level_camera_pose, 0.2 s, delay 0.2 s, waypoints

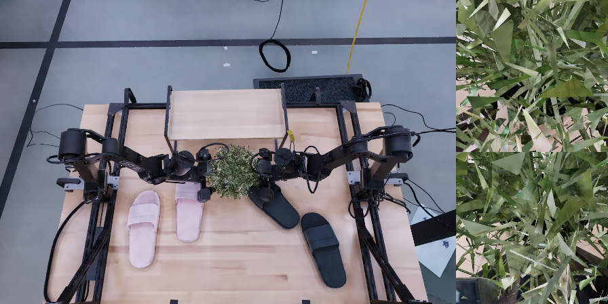R 50 985 335, -86 51 2, 3 2 100, 34. L -34 978 334, 87 49 6, 7 0 -100, 69. Camera 1050, -1 92 40, 100 2 0
R513746334414551502503502600034 L491744333587549506507500400069

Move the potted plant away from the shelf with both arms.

R512741332412548502502501600026 L492740332587548505506500400063
